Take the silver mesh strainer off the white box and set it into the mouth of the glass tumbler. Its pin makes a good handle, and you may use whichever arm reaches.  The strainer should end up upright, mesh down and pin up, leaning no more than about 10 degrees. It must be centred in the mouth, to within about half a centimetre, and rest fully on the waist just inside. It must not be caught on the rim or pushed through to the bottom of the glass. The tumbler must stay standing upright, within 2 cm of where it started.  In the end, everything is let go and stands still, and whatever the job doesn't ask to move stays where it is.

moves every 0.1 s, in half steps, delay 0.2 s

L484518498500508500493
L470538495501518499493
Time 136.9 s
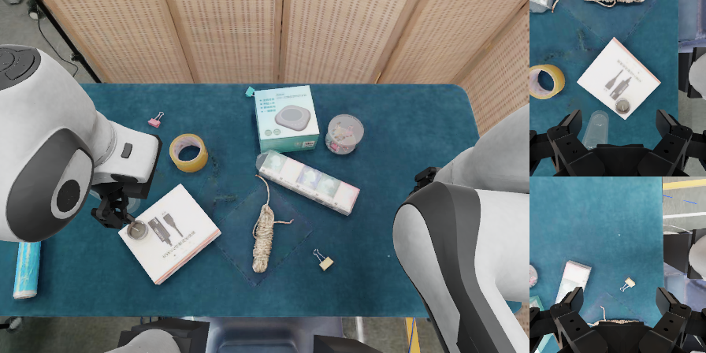C569 R567639279501600497488497401085e554552163 L441639292498600497489496401085e431552176

L442572491501534499481
L420602485501544499488
L406634479501554499473
L402652477501560499485
L416654478499560499475
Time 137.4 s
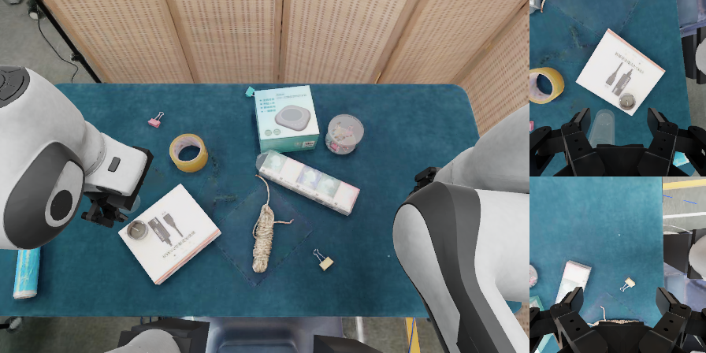C569 R567639279501600497488497401085e554552163 L434646292499600499472499404066e429551177

L433648481497556500489
L455626487496546501483
L469610493497538503492
L479586495497530503491
L486568494497524503500
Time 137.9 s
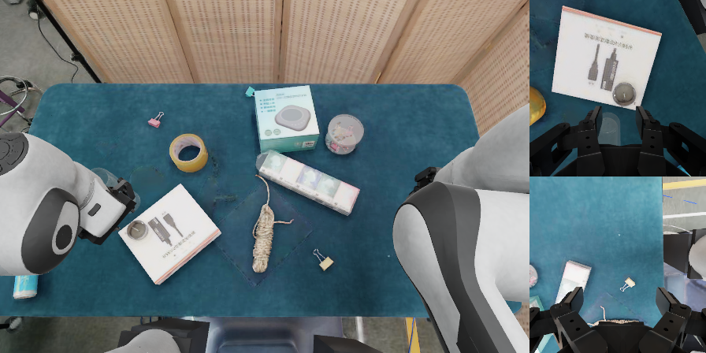C569 R567639279501600497488497401085e554552163 L421670289501600502442502419037e426548185

L492548494496516501500
L496534493497512503500
L497524494499508501500
L499518496499506501500
L499516493499506501500
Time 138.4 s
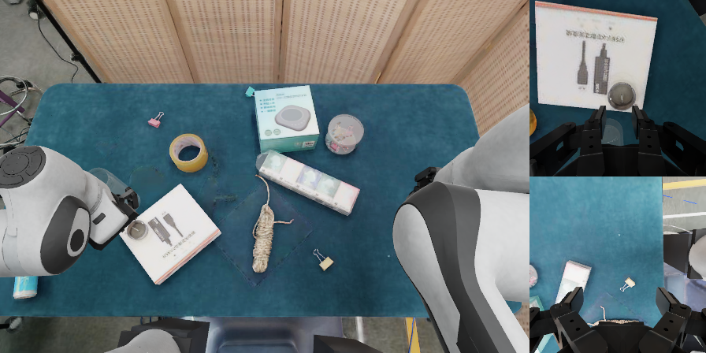C569 R567639279501600497488497401085e554552163 L419679289500600501434501425031e426545196

L499516493497506500500
L499516493
L499516493
L499514493
L499510496
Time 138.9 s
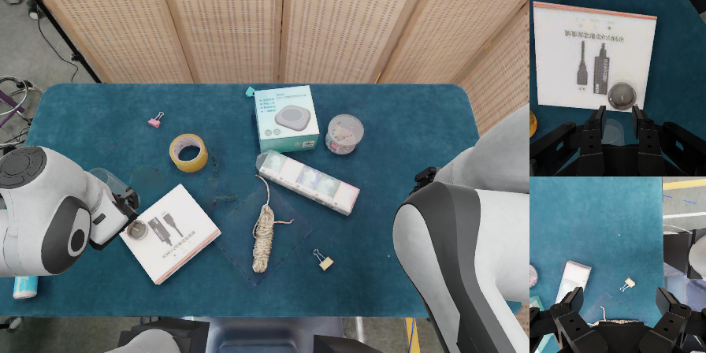C569 R567639279501600497488497401085e554552163 L419680289500600501432501426031e426545197

L500506497
hold
hold
hold
hold
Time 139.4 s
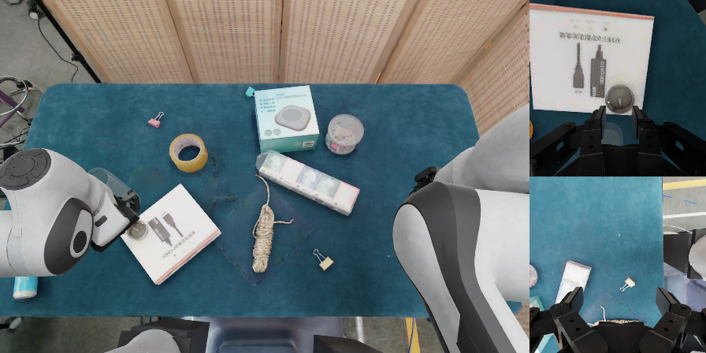C569 R567639279501600497488497401085e554552163 L419682288500600500431500427031e426545199

L499514501
L497530500
L496548498500500500494
L494560497499500501494
L494558497497500503491
L496552498
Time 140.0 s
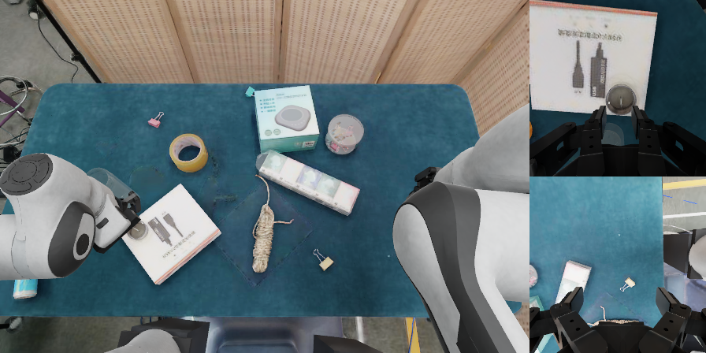C569 R567639279501600497488497401085e554552163 L418685288501600501431501427028e426544202

L497540500496500501495
L499530501
L498518504
L498512507
L498504507501498499491
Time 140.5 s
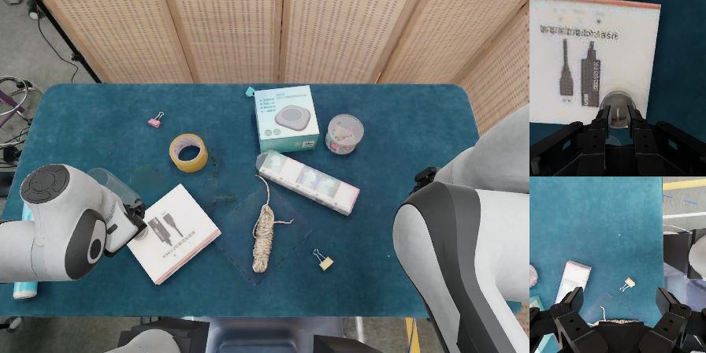C569 R567639279501600497488497401085e554552163 L418693287499600500431500428020e426544214

L498502507501498499491
L498500507500498500492
L500500506
L501500504
L501500504
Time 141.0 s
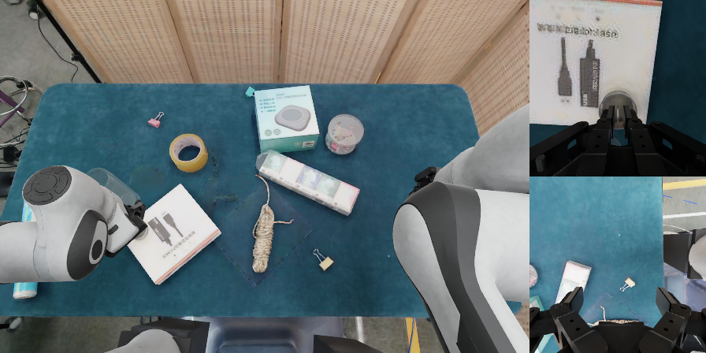C569 R567639279501600497488497401085e554552163 L418694288499600501431500428011e426544216

L501500504
L501500504
L501500504
L501500504
L501500504499498499488
L500500503499498499488
L500500500499498499489
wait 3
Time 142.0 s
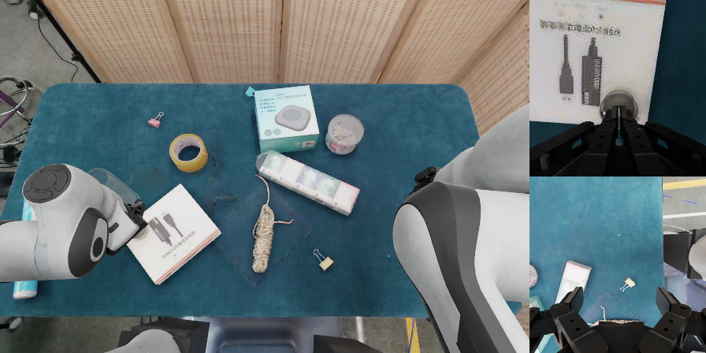C569 R567639279501600497488497401085e554552163 L418694288500600500432500427003e427544216

hold
hold
hold
hold
hold
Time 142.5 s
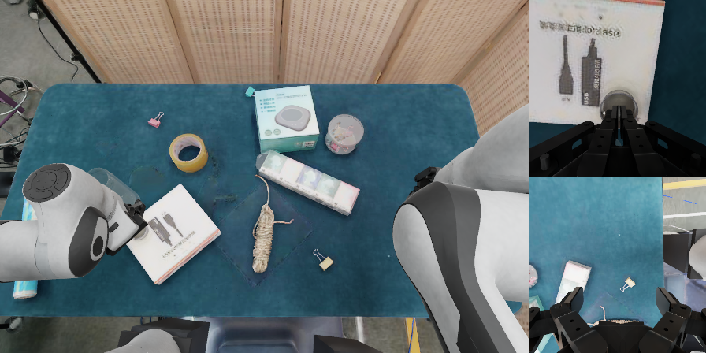C569 R567639279501600497488497401085e554552163 L418695288500600500432500427003e427544216

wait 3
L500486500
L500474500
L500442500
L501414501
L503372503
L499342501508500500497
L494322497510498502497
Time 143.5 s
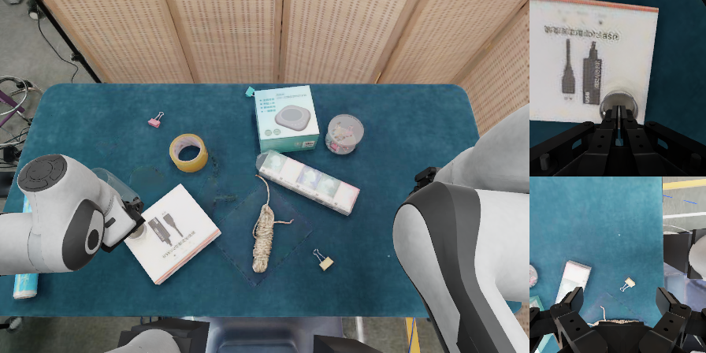C569 R567639279501600497488497401085e554552163 L418689288500600496431498427003e426544210

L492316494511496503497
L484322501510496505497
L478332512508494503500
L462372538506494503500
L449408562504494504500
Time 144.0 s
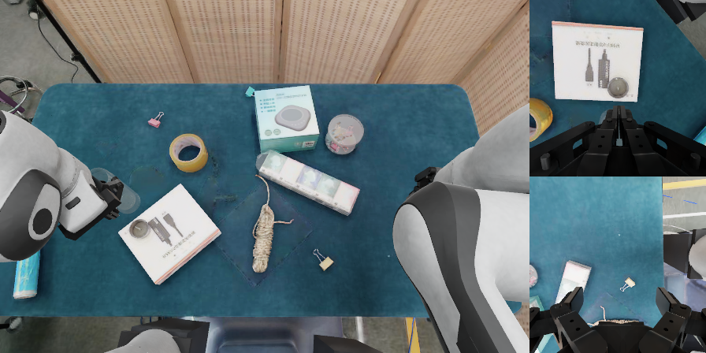C569 R567639279501600497488497401085e554552163 L419658290501600498430499429001e424550182

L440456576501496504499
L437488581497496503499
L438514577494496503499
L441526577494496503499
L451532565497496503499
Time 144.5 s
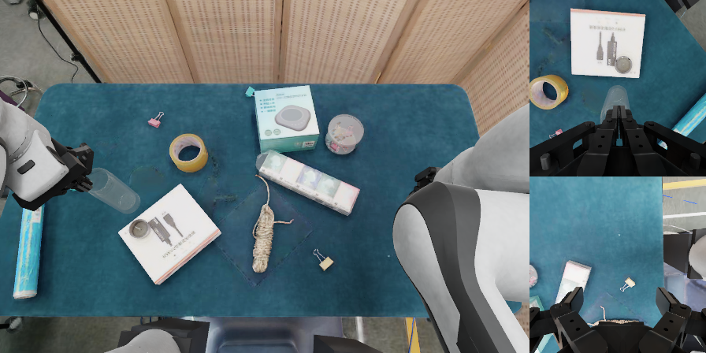C569 R567639279501600497488497401085e554552163 L412642300501600502430502428001e424550182

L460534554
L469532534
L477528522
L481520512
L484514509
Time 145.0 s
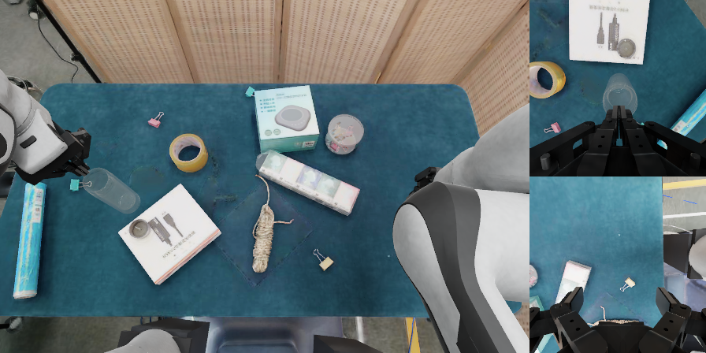C569 R567639279501600497488497401085e554552163 L406648309500600499431500428001e425545197

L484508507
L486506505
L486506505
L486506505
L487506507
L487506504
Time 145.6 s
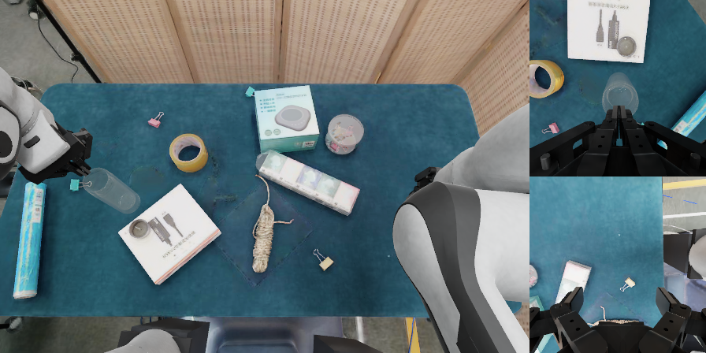C569 R567639279501600497488497401085e554552163 L406649310500600499431500428001e425545199

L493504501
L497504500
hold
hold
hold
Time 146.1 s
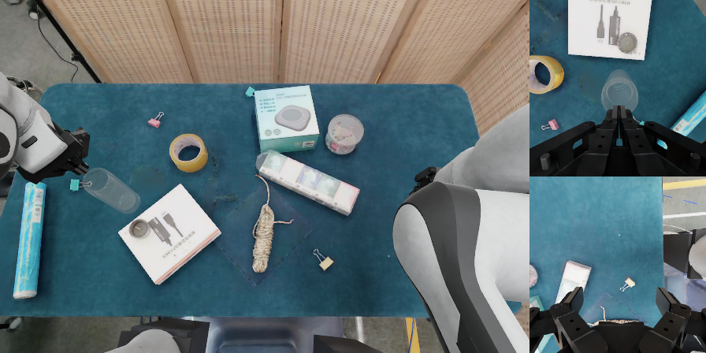C569 R567639279501600497488497401085e554552163 L404650310500600500432501427001e425545200

hold
L510502482
L522506465
L542510439499500501514
L556510417501500501507
L567520402503498503513
L569532389506498503500
L557558400507496504512
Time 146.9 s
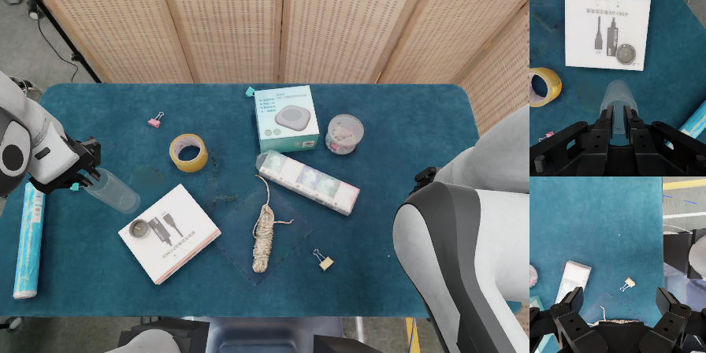C569 R567639279501600497488497401085e554552163 L410654305501600498431499428011e425545197

L542582414507496504506
L523596440507496504511
L507602461504496504505
L496588479503496506508
L488578490498494507500
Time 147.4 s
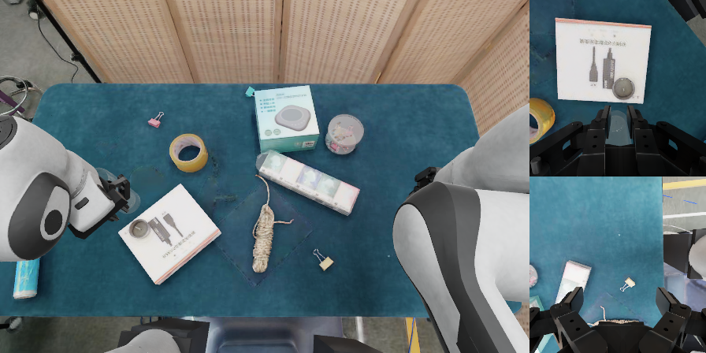C569 R567639279501600497488497401085e554552163 L421667291503600500430502429023e424548187

L483562497498494507500
L480548499498496507500
L483532499498496507500
L484522498497496506500
L486510497498496504500
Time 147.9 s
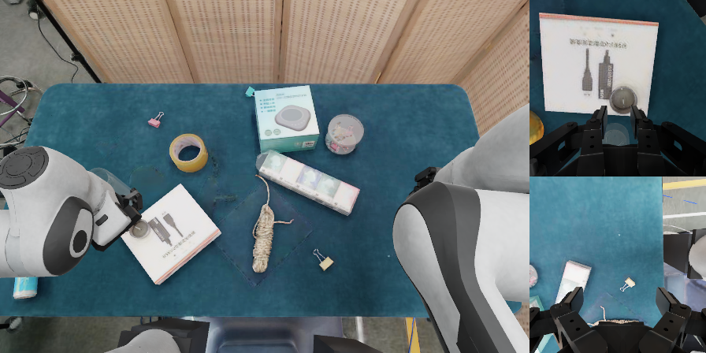C569 R567639279501600497488497401085e554552163 L422680289502600501430502428028e425546195

L487504498
L489502500
L489500500
L489500500
L489500500
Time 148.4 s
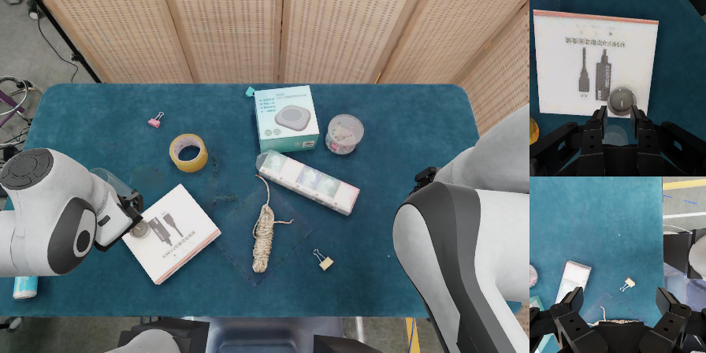C569 R567639279501600497488497401085e554552163 L421682289502600500431501428028e425545198

L492500500
L494500500
hold
hold
hold
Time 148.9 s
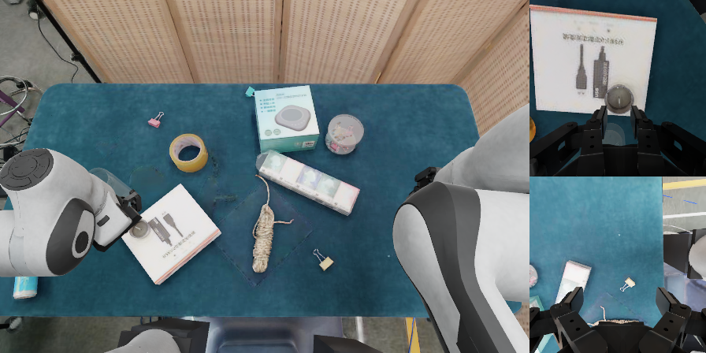C569 R567639279501600497488497401085e554552163 L420682288500600500432500427028e426545199

hold
L499518501
L499536501
L497552500
L497564497
L499562496497502500493
L502556496497502500493
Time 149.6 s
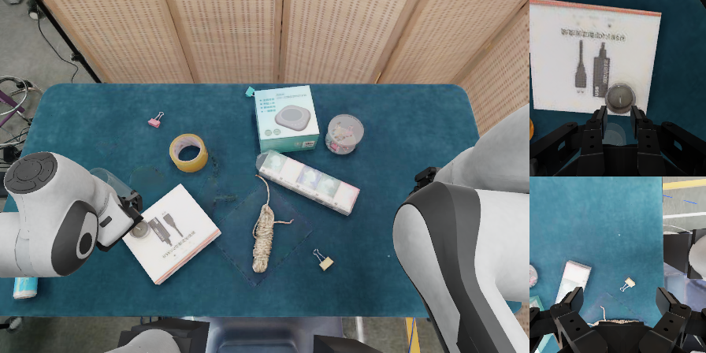C569 R567639279501600497488497401085e554552163 L419685289500600501432501427028e426544203

L504542499497502500492
L507530499
L508518500
L508512503
L508506506500502497491
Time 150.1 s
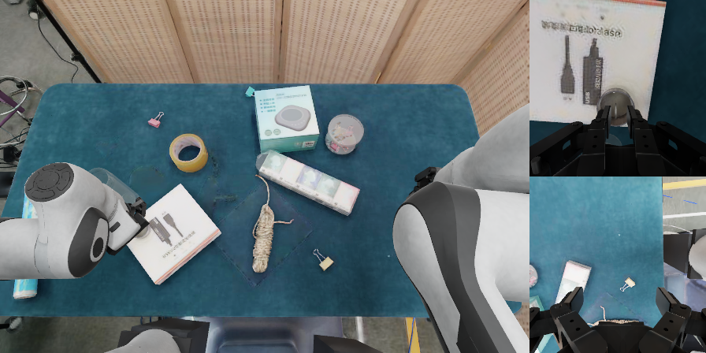C569 R567639279501600497488497401085e554552163 L418694288499600500432499427020e427544216

L508502506500502497491
L507500504500502497492
L507500504
L507500504
L507500504
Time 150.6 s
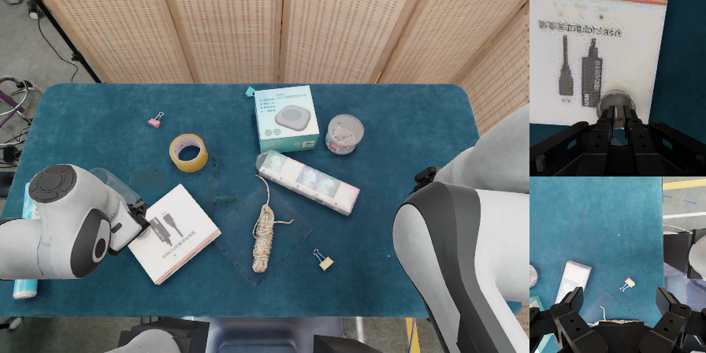C569 R567639279501600497488497401085e554552163 L418695288498600500432499427011e427544218

L507500504
L506500503
L503500503
hold
L499500501500500500489
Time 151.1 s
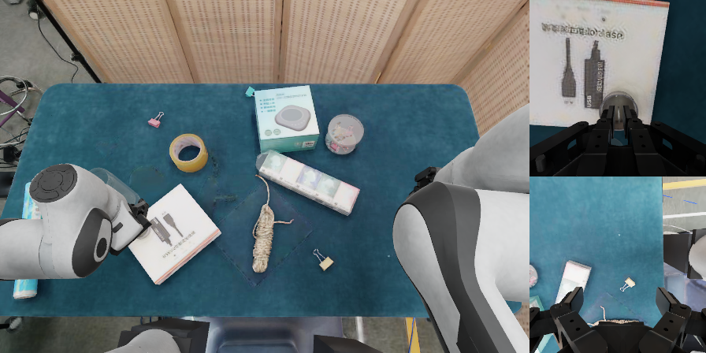C569 R567639279501600497488497401085e554552163 L419695289499600500431500427011e427544218

L499500501500500500489
L499500501500500500489
hold
hold
hold
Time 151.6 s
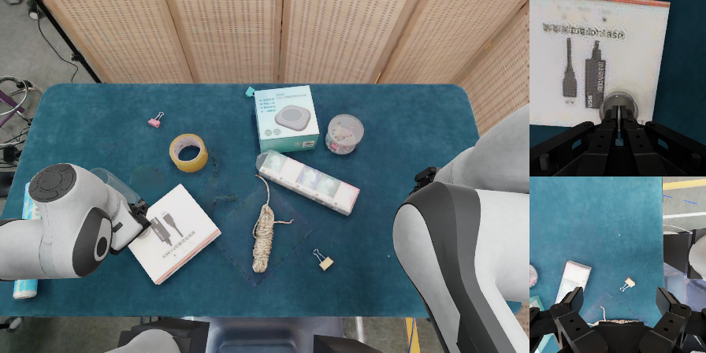C569 R567639279501600497488497401085e554552163 L419695289500600500431500427003e427544218

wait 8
L500492500
L500482500
L500462500
L500440497
L503408497
L504382496
L502358493
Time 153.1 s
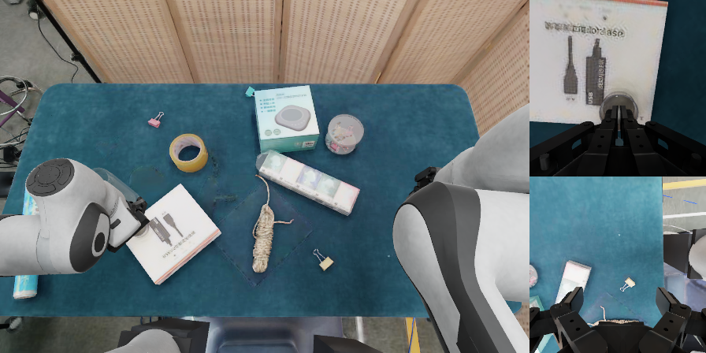C569 R567639279501600497488497401085e554552163 L419693289500600499431499427003e427544214

L499344490506498500497
L496338487506498503497
L493340484506496503497
L488346493504496504497
L482354501504494504497
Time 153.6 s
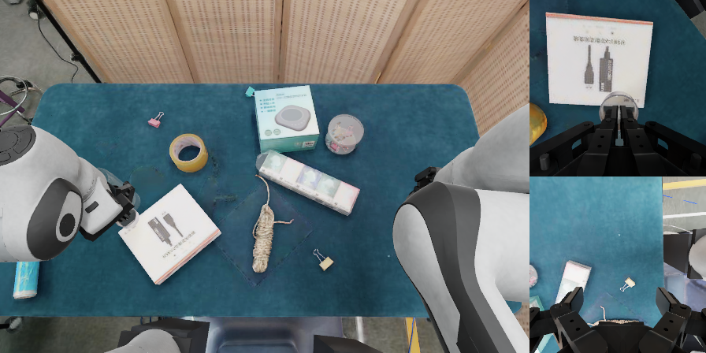C569 R567639279501600497488497401085e554552163 L420670291502600498430500428003e424547191

L465382524504494504497
L453408544501494504497
L444446555
L439476560
L439502560493498501497
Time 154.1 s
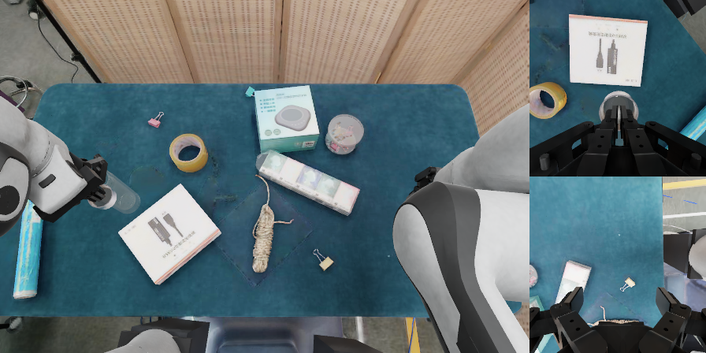C569 R567639279501600497488497401085e554552163 L416646296501600503431502428003e424551180

L443514559493498501497
L453522549494498503497
L462522541
L478520526
L485518514
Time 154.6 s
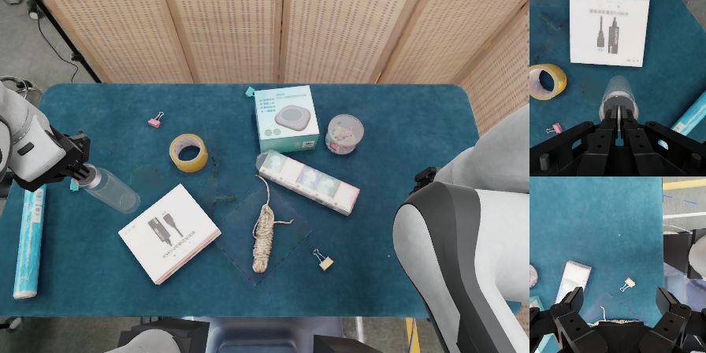C569 R567639279501600497488497401085e554552163 L407646307501600501431501428003e424546193

L491510505
L494506500
L496500498
L494496497
L496496496
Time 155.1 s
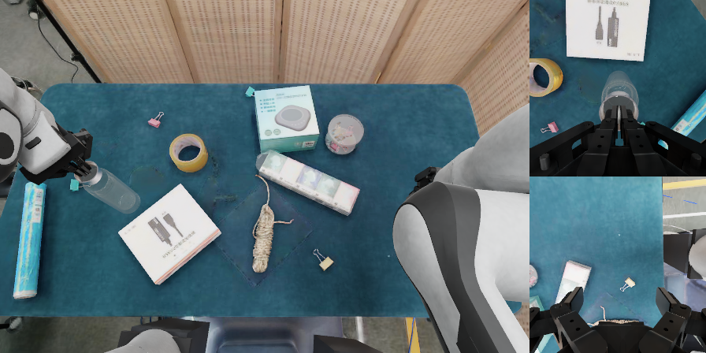C569 R567639279501600497488497401085e554552163 L405650310500600499431499428003e425545200

L496496496
L497496497
L497496497
L497494497
L497494497
L500494497
L500494497
L500494497
L500496497
L502496496
L502496496
L502496496
L502498496
L500500494
L500502494
L500502494
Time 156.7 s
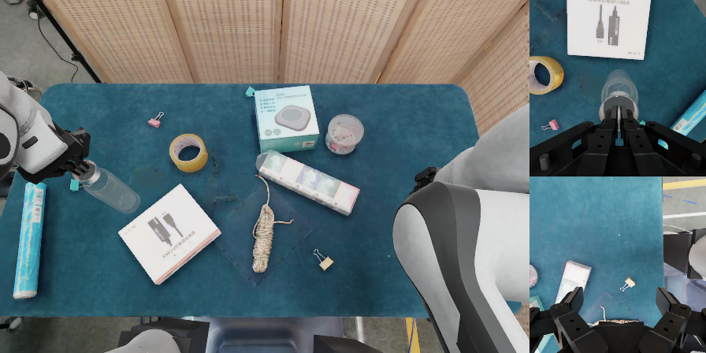C569 R567639279501600497488497401085e554552163 L404650310500600500431500428003e424545199

L502502496
L500502497
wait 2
L500512497
L499522499
L500528500
L497530503
